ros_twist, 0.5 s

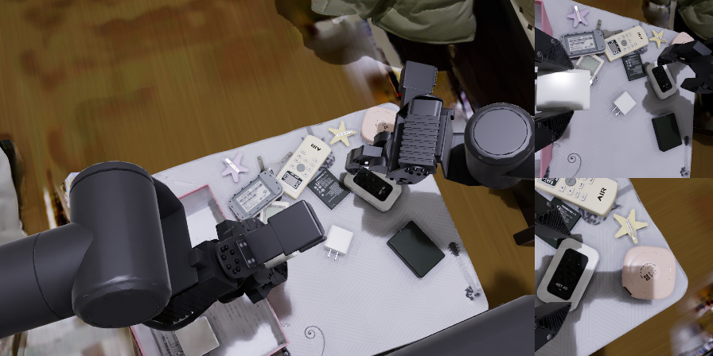R 366 -212 58, 13 0 -99, -48 -88 -6, 74. L 272 18 187, 17 -39 -91, -98 -18 -10, 47. Camera 159 55 905, 29 -9 -95, -29 -96 0

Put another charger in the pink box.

right_twist: {linear: {x: -0.057, y: -0.012, z: 0.001}, angular: {x: -0.02, y: -0.08, z: 0.37}}
right_gripper: {position: 0.080}
left_twist: {linear: {x: -0.076, y: 0.094, z: -0.019}, angular: {x: 0.00, y: 0.07, z: 0.00}}
left_gripper: {position: 0.029}
